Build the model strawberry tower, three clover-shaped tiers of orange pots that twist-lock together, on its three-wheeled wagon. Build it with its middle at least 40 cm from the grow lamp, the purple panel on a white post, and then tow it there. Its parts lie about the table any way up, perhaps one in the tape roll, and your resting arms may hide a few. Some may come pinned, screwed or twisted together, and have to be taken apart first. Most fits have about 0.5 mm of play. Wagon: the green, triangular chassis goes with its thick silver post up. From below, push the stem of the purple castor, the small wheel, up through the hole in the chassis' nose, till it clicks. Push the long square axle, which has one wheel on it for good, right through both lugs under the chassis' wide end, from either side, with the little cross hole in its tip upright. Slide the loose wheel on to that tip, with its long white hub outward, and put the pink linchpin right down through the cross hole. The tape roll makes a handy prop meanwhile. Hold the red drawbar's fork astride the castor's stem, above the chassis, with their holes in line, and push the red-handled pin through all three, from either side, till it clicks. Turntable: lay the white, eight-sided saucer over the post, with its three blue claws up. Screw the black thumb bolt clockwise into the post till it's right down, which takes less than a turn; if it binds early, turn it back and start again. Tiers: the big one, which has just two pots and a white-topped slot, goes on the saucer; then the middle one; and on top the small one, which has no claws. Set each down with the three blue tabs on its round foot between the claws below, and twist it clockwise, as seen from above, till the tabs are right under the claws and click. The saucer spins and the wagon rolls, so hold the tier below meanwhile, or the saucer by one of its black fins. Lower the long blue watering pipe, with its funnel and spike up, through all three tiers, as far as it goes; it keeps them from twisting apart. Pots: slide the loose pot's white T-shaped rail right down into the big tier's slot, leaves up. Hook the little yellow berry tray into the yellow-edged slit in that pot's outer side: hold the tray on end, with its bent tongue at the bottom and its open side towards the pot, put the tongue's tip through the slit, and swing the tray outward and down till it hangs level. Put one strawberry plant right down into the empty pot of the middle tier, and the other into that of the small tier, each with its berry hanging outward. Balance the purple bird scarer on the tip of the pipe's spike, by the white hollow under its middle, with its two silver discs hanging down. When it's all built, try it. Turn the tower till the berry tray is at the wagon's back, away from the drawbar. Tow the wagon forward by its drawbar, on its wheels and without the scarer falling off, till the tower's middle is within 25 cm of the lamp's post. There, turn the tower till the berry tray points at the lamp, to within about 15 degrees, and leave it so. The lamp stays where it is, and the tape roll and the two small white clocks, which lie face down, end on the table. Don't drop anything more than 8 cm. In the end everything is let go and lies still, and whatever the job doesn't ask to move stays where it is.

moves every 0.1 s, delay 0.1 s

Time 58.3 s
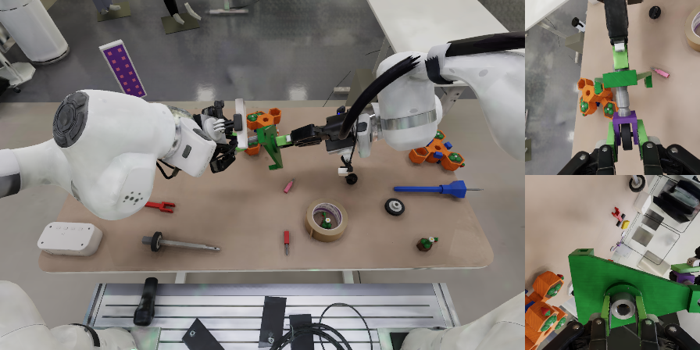C555 R507630368405530502473418450030e597545270 L484617358550571550516549414025e380545242

L512496500
L511496500
L507498501
L507498500
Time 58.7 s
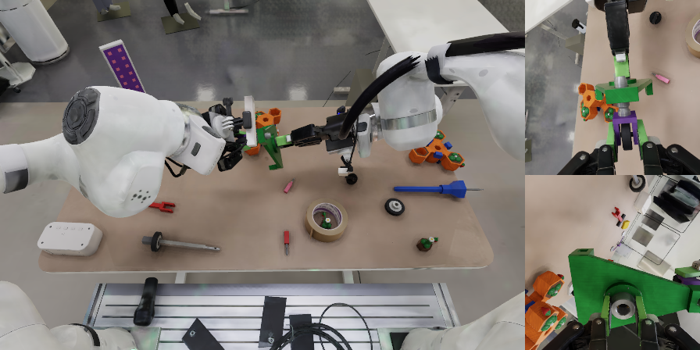C555 R507630368405530502473418450030e597545270 L488616357550571550515549414025e382545243

L507498500
L508497500
L508497501
L508498501
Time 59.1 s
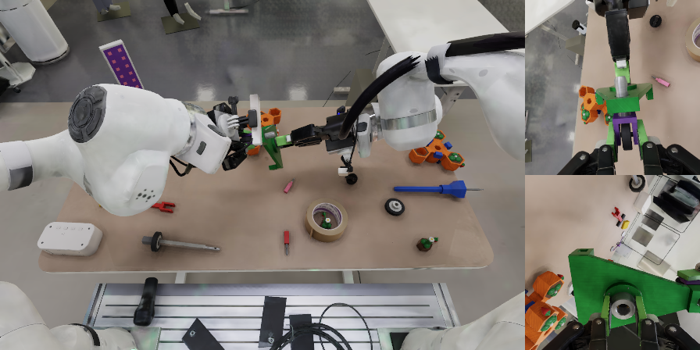C555 R507630368405530502473418450030e597545270 L490615357550571550515549414025e383544244

L506499500
L503499500
hold
hold
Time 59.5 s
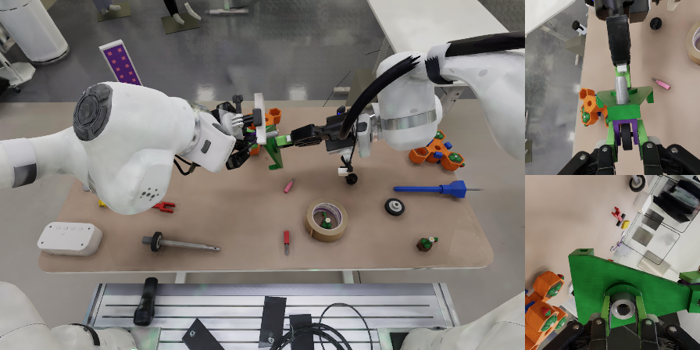C555 R507630368405530502473418450030e597545270 L491615357550571550515549414025e384544244

hold
L501500500500500500516
L501500500500500500516
L501500500500500500516
L501500500500500500510
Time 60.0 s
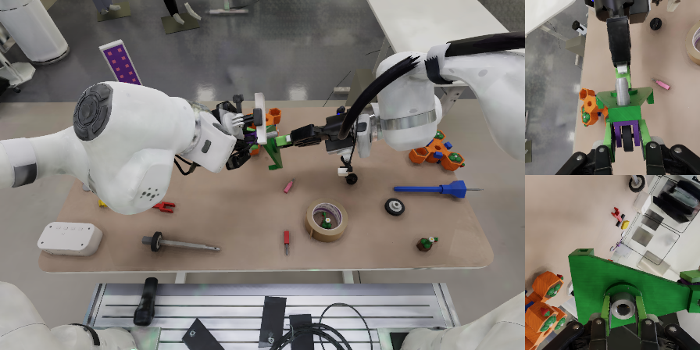C555 R506630368405530501473418450030e597545270 L492614357550571550515549414040e384544244

R502500501
hold
hold
hold
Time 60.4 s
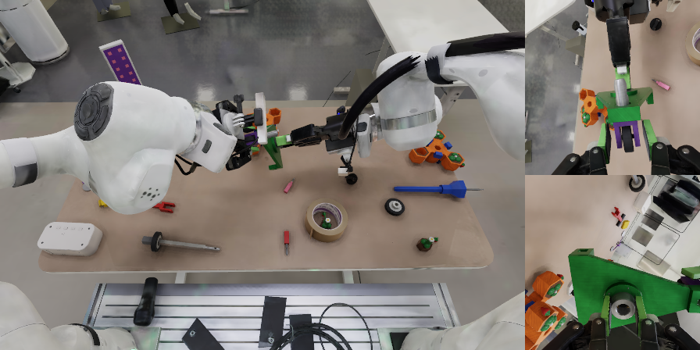C555 R507630368405530502473418450030e597545270 L492615357550571550515549414041e382545242

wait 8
L492489492
L484478484
L467479474497501499494
L456490470495503498494
L451512473494505496495
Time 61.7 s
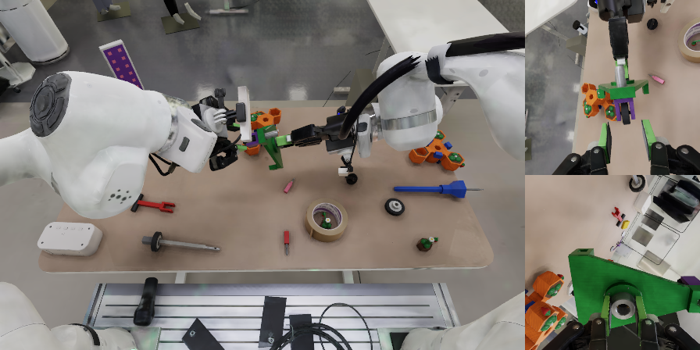C555 R507630368405530502473418450030e597545270 L480608350551572547515546413035e372550234

L451525475493506494500
L452534478492506494500
L454532479491507493500
L455530479491508493500
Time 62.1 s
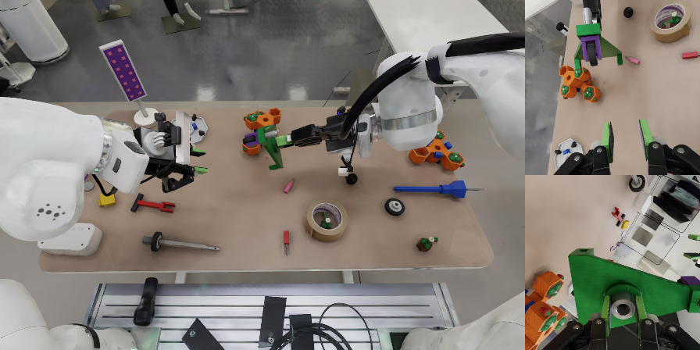C555 R507630368405530502473418450030e597545270 L460619341559573535512535407035e354562225

L454531480491508493500
L453532480490508493500
L452532480490508493500
L453531481491508493500
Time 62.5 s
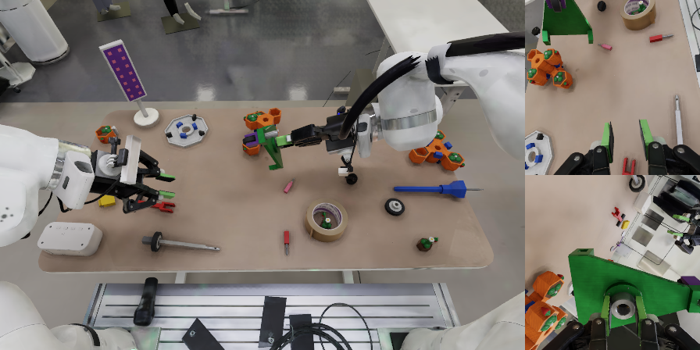C555 R507630368405530502473418450030e597545270 L440633334569570518505520402035e346574216

L454531481491507493500
L454532480492507494500
L453532481492507494500
L456532482493506495500e503495503
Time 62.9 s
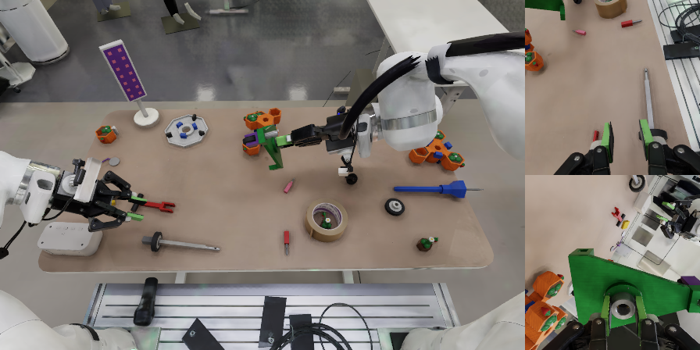C555 R507630368405530502473418450030e597545270 L421646327575566504498508400035e348577210

L461532483494506495500e498492509
L478531486495505496500
L490531488496504497500
L507524494498502498500
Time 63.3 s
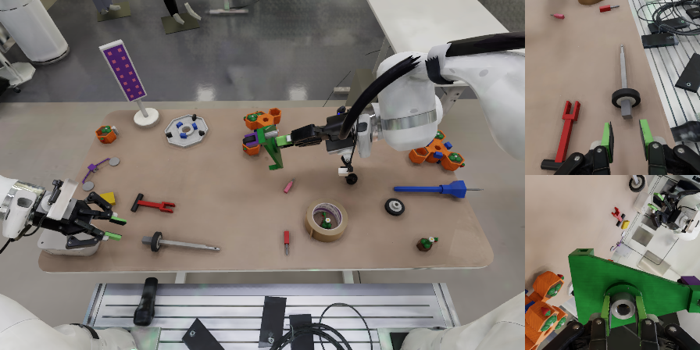C555 R507630368405530502473418450030e597545270 L409659321578562494492500400035e348574213

L514517498
L512508499
L505503499
hold
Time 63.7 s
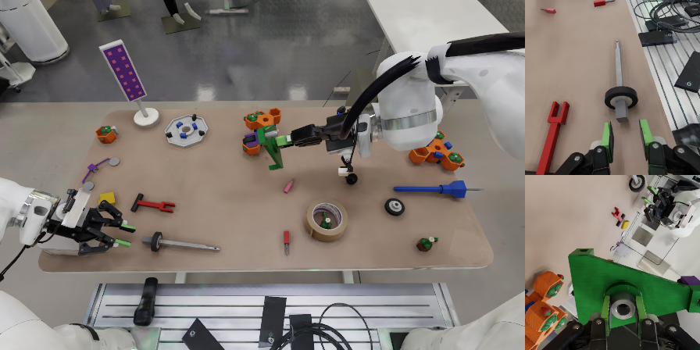C555 R507630368405530502473418450030e597545270 L412664320578562494492500400035e347572216

hold
L502499499
hold
hold
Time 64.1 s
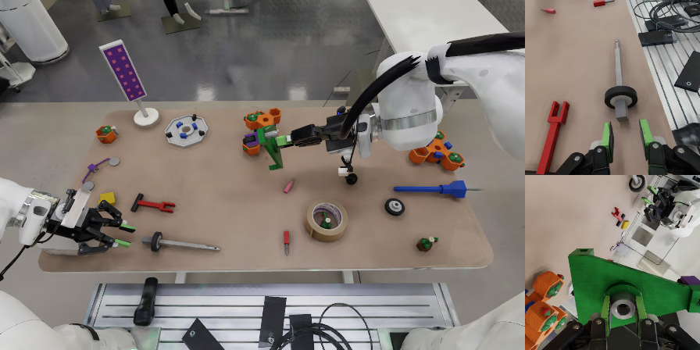C555 R507630368405530502473418450030e597545270 L413663320579561493492500400035e347572216

hold
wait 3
L504504501495500500500
L508508503490500501500
L511512504489501501500
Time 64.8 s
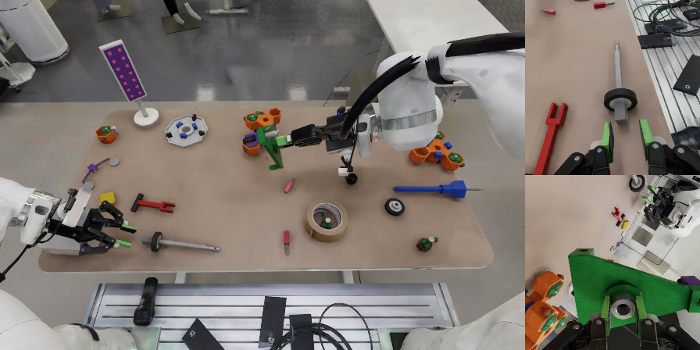C555 R507630368405530502473418450030e597545270 L414665319579560489492493401035e346570220

L510510506492500501500
L508508502494499500500
L503505500497499500500
L504505500
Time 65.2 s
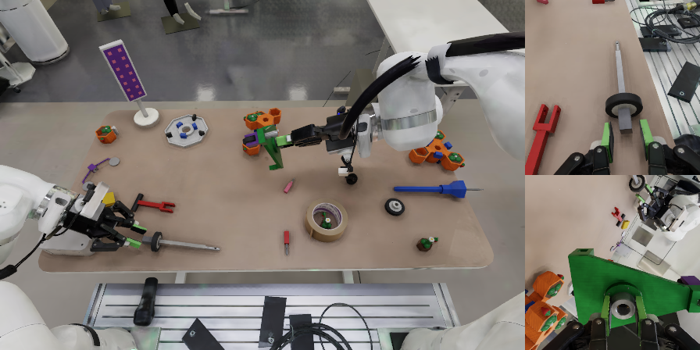C555 R507630368405530502473418450030e597545270 L418668321578560484492484402035e343566231

L504505500
L506506499
L506506499
L506505499
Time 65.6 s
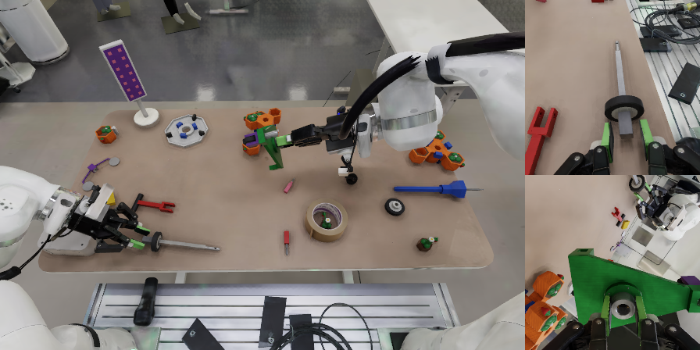C555 R507630368405530502473418450030e597545270 L420669320579560484492484402035e343566233

L503504500
L501502500
hold
hold
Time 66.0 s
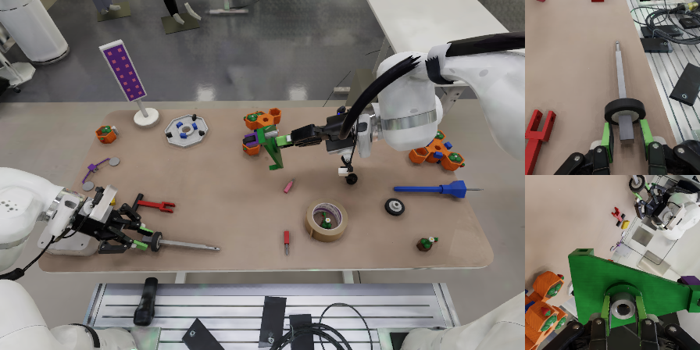C555 R507630368405530502473418450030e597545270 L421670320579560484492484402035e343566234

hold
L500501500500500501465
L500501500500500501465
L500501500500500501467
L500500500500499500477
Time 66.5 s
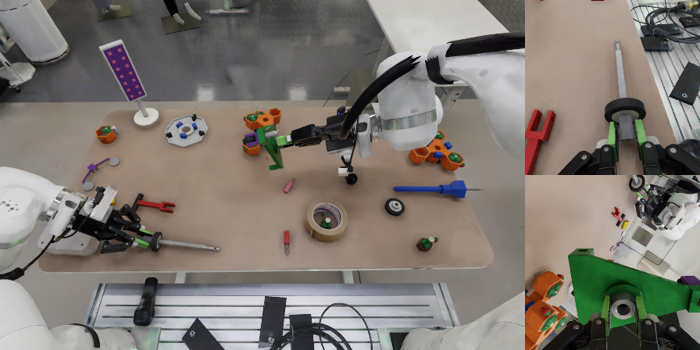C555 R507630368405530502473418450030e597545270 L421670320578560484492484402017e343566234

L499500500500500500483
L499500500500500500483
L500500500500500500483
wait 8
R509507505500499499490 L500485500
R518514509500498498490 L500471500
